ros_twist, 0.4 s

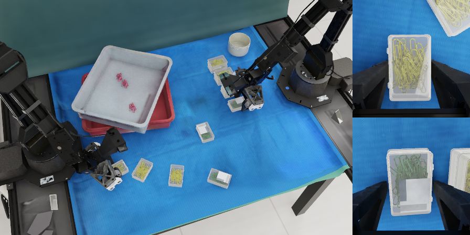R 10 -206 17, 10 18 -98, 99 2 11, 50. L -108 282 17, 11 -46 -88, -97 -24 0, 41. Camera -646 269 1039, 54 -19 -82, -32 -95 1

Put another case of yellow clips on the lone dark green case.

right_twist: {linear: {x: 0.001, y: 0.000, z: 0.004}, angular: {x: 0.00, y: 0.00, z: 0.00}}
right_gripper: {position: 0.049}
left_twist: {linear: {x: -0.001, y: -0.004, z: 0.054}, angular: {x: 0.00, y: 0.00, z: 0.02}}
left_gripper: {position: 0.033}
